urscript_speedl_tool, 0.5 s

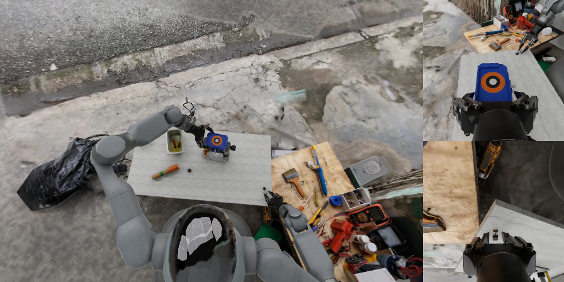R 347 1309 223, -21 79 58, -94 0 -34, 29. L 21 1127 480, 67 73 -13, -21 1 -98, 96. Camera 1553, 1 92 39, 100 -1 0

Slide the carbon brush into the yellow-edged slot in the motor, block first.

speedl(in_tool([-0.002, -0.001, -0.001, 0.00, -0.01, 0.00]), a=5) # right
rq_move(255) # right
speedl(in_tool([0.000, -0.001, 0.000, 0.01, 0.00, 0.01]), a=5) # left
rq_move(136) # left
